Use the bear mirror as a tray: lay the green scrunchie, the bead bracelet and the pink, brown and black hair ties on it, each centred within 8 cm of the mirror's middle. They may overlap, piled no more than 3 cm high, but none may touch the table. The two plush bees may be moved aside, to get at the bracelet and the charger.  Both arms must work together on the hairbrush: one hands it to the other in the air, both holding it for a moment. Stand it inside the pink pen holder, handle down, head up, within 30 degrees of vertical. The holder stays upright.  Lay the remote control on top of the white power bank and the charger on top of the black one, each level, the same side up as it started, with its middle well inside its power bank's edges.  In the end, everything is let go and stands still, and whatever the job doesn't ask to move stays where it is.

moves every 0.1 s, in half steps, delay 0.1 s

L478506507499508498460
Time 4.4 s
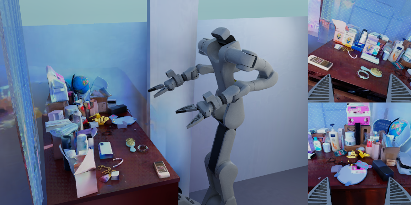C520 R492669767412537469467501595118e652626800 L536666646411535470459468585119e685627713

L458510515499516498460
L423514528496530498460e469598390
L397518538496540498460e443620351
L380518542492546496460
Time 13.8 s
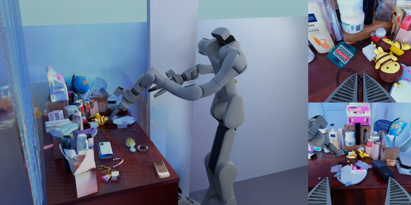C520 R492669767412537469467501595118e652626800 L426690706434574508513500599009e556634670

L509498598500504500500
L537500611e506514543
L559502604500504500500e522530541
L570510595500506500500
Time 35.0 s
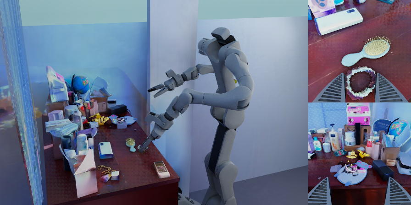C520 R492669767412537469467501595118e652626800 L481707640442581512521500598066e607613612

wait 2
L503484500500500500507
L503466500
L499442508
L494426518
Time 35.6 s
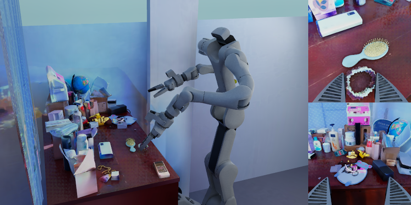C520 R492669767412537469467501595118e652626800 L482704640442581512521500598065e608612611

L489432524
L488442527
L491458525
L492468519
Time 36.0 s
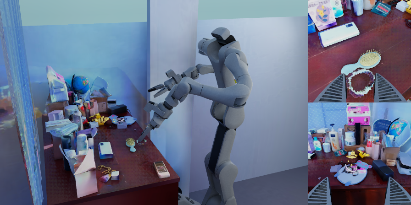C520 R492669767412537469467501595118e652626800 L480692644442581512520500598061e605610611

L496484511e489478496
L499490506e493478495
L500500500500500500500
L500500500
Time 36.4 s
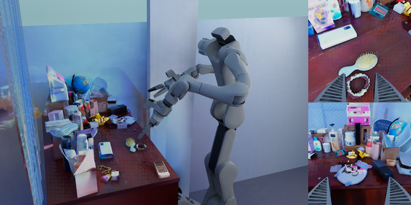C520 R492669767412537469467501595118e652626800 L480690646443581512521500598061e604608610

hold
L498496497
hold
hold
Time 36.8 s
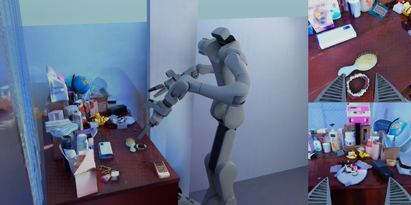C520 R492669767412537469467501595118e652626800 L480690646443581513521500598061e604608611

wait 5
L498522497498488501521
L494544492498476501521
L497556502501474502512
L497556502503474500500
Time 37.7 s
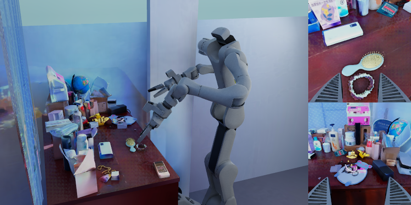C520 R492669767412537469467501595118e652626800 L478695643441581505511502599080e603612612

L499552506503484500500
L501550507
L501536502
L502524503
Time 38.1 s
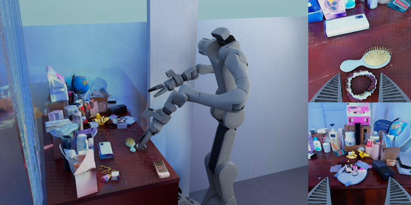C520 R492669767412537469467501595118e652626800 L478705643441581500502502600081e603618614

L500512503
L501506502
hold
hold
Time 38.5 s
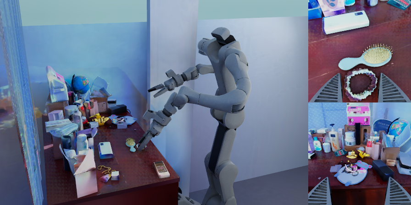C520 R492669767412537469467501595118e652626800 L478707644441581500502501600081e603619614

L500500500500500500475
L500500500500500500475
L500500500500500500489
L500502500500500500492
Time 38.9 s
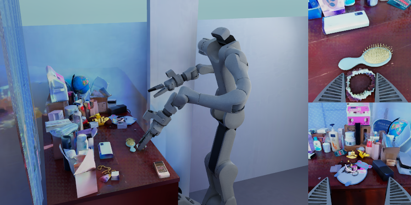C520 R492669767412537469467501595118e652626800 L478707644441581500502501600064e603619614

L500502500500500500493
L500500500502500499493
L500482500
L501464502
L496440508
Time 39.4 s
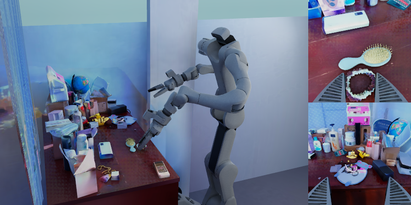C520 R492669767412537469467501595118e652626800 L478705644442581500502501600064e603619614

L494426518
L489430524
L485442530
L487458526
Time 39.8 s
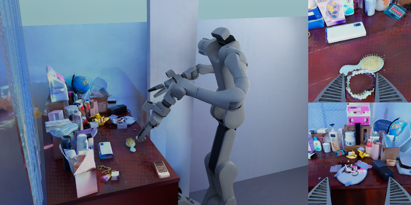C520 R492669767412537469467501595118e652626800 L477693646442581500501501600064e600616613

L491468520
L497484512e495480494
L499492508e501482494
L497488500
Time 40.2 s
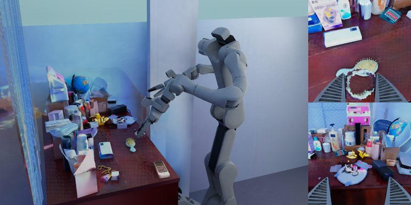C520 R492669767412537469467501595118e652626800 L476690649442581500502501600064e598614613

L498492504
L499494506
L499496506
L498496504
L498496504
L498496504
L498496504
L498496504
L500496503
L501496504
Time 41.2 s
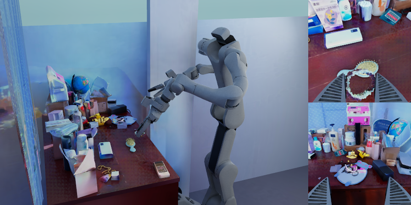C520 R492669767412537469467501595118e652626800 L476689649442581500502501600064e598613613

hold
hold
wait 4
L493502523
L487502548498502501490
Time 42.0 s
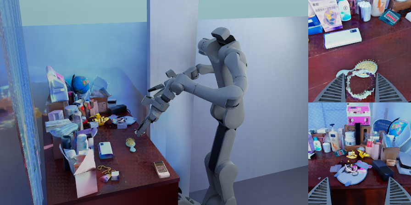C520 R492669767412537469467501595118e652626800 L476688650441581500502501600064e597614613

L478502591501506502490
L471500618501508502490e431516529
L464500635503508500490e414496533
L456488632501506502490
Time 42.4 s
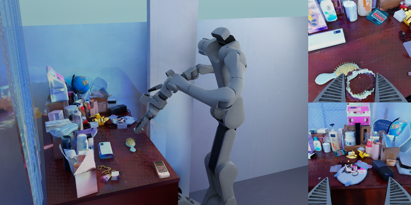C520 R492669767412537469467501595118e652626800 L473691668442582502505501600064e587616618

L451484625501506504490
L443470614499504508490
L449478622499506506490e393414562
L443470624499506506490
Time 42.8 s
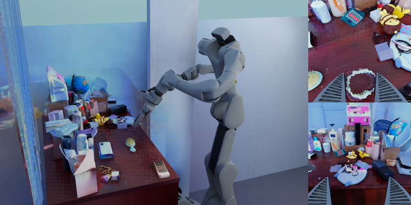C520 R492669767412537469467501595118e652626800 L467694695443582505510501600064e567606627

L442470630499506506490
L456488637500506503490e420462602
L456490637500508503490
L461492638501508502490
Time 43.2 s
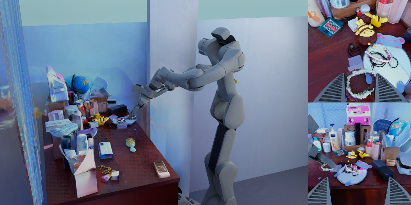C520 R492669767412537469467501595118e652626800 L458691719442581507513501599064e550597644

L475518619501508502490
L481538599500506500490
L489550554e484500564
L496552524e492500535
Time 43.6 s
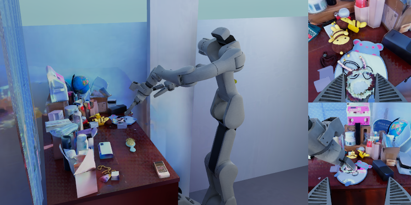C520 R492669767412537469467501595118e652626800 L453695740442581509517501599064e543598662

L494536502
L496528501
L498518501
L498510501e498496504
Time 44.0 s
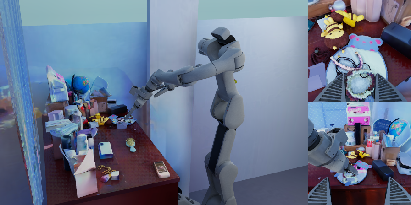C520 R492669767412537469467501595118e652626800 L452702741442581509517501599064e542598666

L497504500
hold
hold
hold
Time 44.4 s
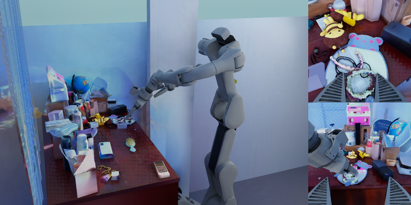C520 R492669767412537469467501595118e652626800 L452703741442581509517501599064e542598667

hold
hold
L500500500500500500514
L500498500500500500513
L501476502500500500510
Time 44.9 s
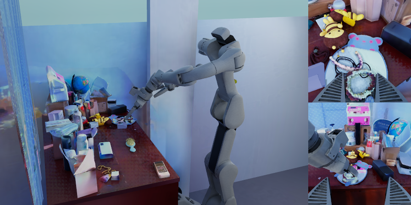C520 R492669767412537469467501595118e652626800 L452703741442581509517501599070e542597666

L501456502e498458494
L507442477e502444470
L508434453
L519454408498486501500
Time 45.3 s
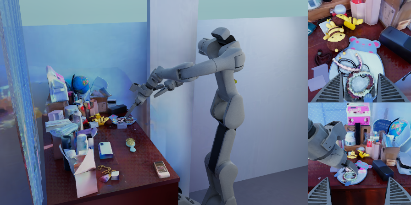C520 R492669767412537469467501595118e652626800 L454695740443581510517500598074e542591663

L528474381500472500500
L534490369500464500500e520432448
L530488367500462503500e519408469
L518468371499464506500
